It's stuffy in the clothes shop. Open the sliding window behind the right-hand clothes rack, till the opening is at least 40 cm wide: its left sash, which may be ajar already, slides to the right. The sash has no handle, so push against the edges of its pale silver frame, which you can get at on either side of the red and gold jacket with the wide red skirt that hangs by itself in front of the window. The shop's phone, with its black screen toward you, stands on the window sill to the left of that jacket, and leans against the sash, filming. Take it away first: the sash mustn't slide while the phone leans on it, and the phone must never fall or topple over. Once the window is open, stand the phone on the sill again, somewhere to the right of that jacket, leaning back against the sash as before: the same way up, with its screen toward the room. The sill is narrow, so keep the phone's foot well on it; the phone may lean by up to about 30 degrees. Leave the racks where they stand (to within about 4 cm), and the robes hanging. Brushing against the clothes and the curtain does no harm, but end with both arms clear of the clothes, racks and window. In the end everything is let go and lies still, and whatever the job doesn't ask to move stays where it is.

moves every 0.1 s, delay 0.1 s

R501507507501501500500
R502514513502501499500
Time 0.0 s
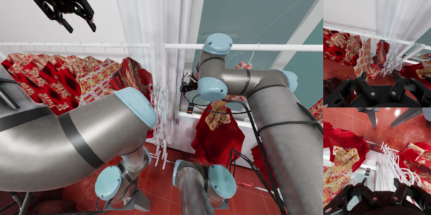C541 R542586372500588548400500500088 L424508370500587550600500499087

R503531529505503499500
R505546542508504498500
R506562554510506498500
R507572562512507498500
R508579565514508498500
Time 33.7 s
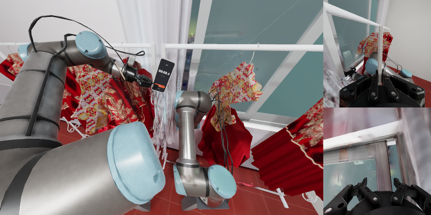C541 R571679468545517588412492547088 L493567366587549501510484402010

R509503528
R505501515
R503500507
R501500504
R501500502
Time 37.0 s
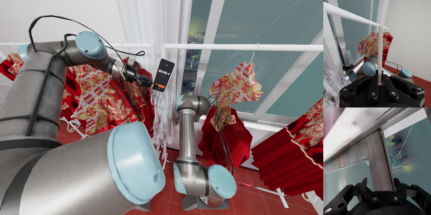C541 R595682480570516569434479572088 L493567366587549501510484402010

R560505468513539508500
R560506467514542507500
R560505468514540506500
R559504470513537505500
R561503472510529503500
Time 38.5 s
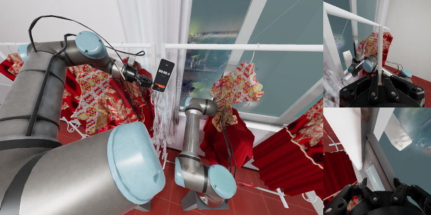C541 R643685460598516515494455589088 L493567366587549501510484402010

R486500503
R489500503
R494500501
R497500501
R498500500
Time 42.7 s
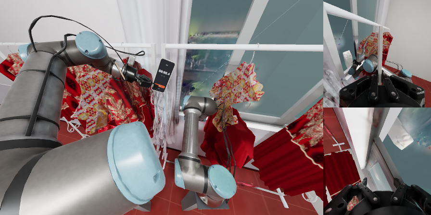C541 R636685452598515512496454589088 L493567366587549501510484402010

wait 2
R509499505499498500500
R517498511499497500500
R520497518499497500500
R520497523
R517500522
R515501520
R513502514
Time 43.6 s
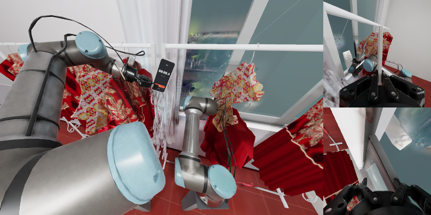C541 R641683457598515515494454589088 L493567366587549501510484402010

R511503509500500500500
R510503505
R510503501500501500500
R510503499
R511503498
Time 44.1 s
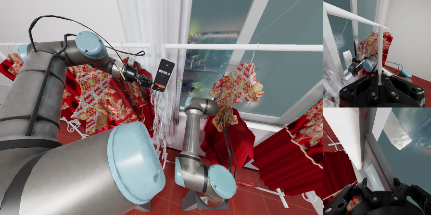C541 R644683460598515515494454589088 L493567366587549501510484402010

R514503496
R517503495
R522503493
R528503491
R531503490
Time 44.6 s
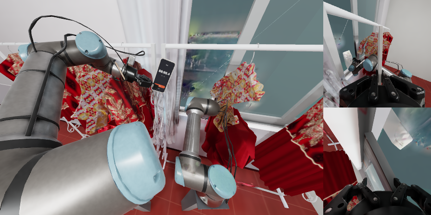C541 R648683460598515515494454589088 L493567366587549501510484402010

R534503489
R533503489
R532503489
R524503491
R517503493
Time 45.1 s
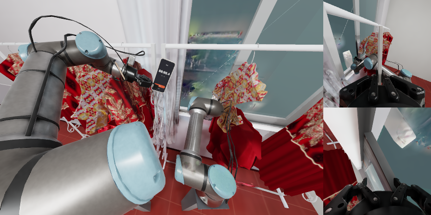C541 R656683457598515515494454589088 L493567366587549501510484402010

R511503495
R506503496
R504503497
R504503497
R503503497
R503503497
R503503497
R503503497
R503503497
R503503497
R503503497
R503503497
R503503497
R494503496
R485503495
R468503491
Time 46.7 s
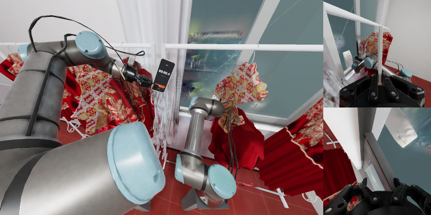C541 R659683456598515515494454589088 L493567366587549501510484402010

R451501490
R431499490500498500500
R416499490499495500500
R403498495497492500500
R395498499496489499500
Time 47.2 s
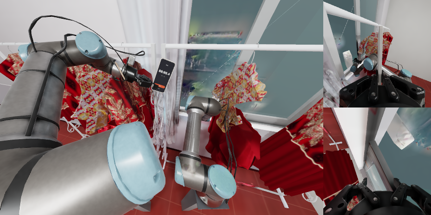C541 R643684453598516516493455589088 L493567366587549501510484402010

R393494502495483502500
R393490503494479505500
R402475495491472510500
R411461487488467513500
R421447473485465515500
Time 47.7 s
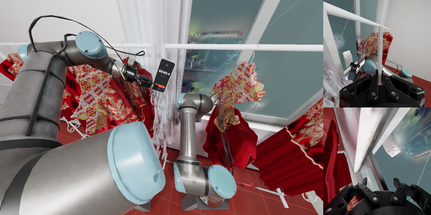C541 R612681454592520532478459589088 L493567366587549501510484402010

R427437462484465514500
R429433454484468512500
R429431448485470510500
R428432445486472507500
R428433443487474506500
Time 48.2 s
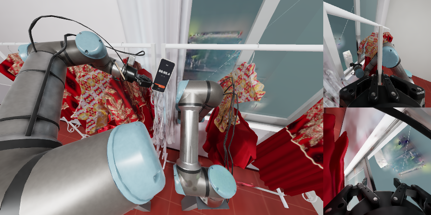C541 R590661443573539557453468582088 L493567366587549501510484402010

R428434441488475504500
R429435440489475503500
R430436437490476503500
R432436436491476502500
R436436432491476503500
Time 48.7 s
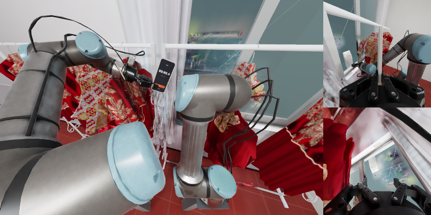C541 R568640426554549568434475570088 L493567366587549501510484402010

R440435430492475503500
R445434427493475503500
R448433425494475503500
R453432423496474504500
R457432421496474505500
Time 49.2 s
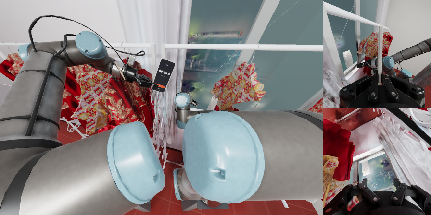C541 R551620406534556576418477553088 L493567366587549501510484402010

R461431421497473506500
R462430420498473506500
R462428421499473506500
R460425423500474506500
R457423427501475506500
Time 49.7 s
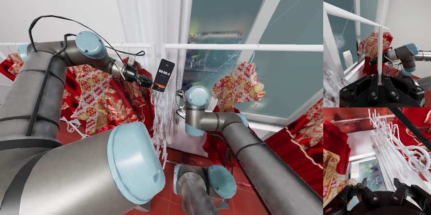C541 R539598382508560580408474529088 L493567366587549501510484402010

R454421431502476506500
R451416441503478506500
R450412451503480506500
R447409468502482506500
R444407482500484506500
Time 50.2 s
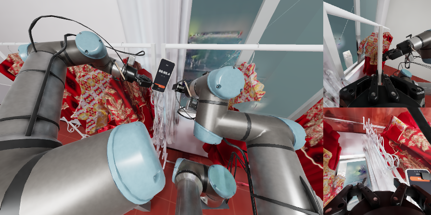C541 R526573364485558580406467506088 L493567366587549501510484402010

R446412495500489504500
R448418505499494503500
R456435513499497502500
R462450518
R473468516
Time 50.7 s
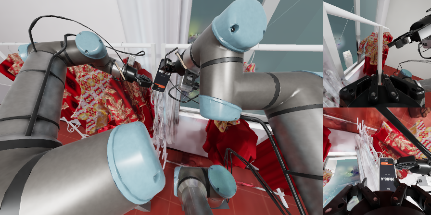C541 R512550361474557578407464496088 L493567366587549501510484402010

R482481512
R490490507
R495495504
R498498502
R499499502
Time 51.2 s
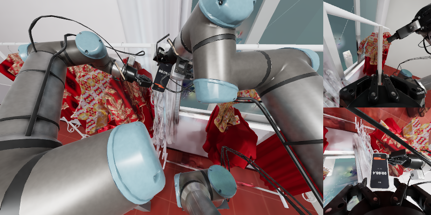C541 R505542364474557578407463496088 L493567366587549501510484402010

hold
hold
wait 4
R500504506501501501500
R499507512501502502500
R498509518502503502500
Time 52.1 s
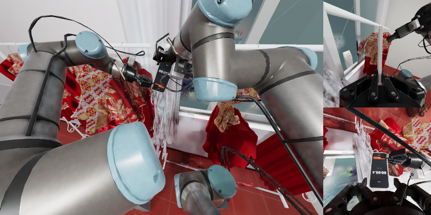C541 R505542365474557578407463496088 L493567366587549501510484402010

R497511522501503502500
R497510521
R497508520
R497507517
R498506515
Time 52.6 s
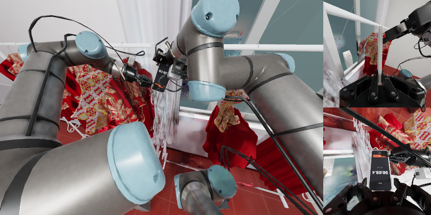C541 R504544371475555579408461498088 L493567366587549501510484402010

R498505510
R499503506
R499502503500500500460
R499502502500500500460
R500501501500500500460
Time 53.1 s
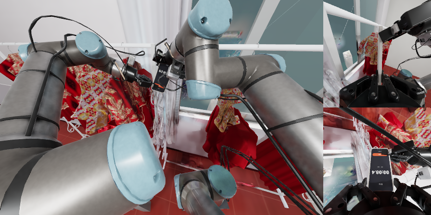C541 R504545374475555579408461498088 L493567366587549501510484402010

hold
R500501500500500500460
R500501500500500500460
R500501500500500500460
hold
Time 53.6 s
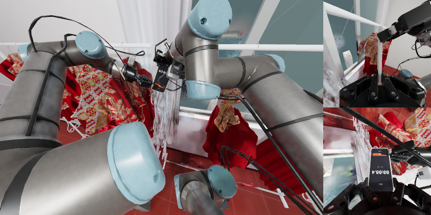C541 R504545374475555580408461498080 L493567366587549501510484402010

hold
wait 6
L500500500500500500529
L500500500500500500529
L500500500500500500529
L500500500500500500529
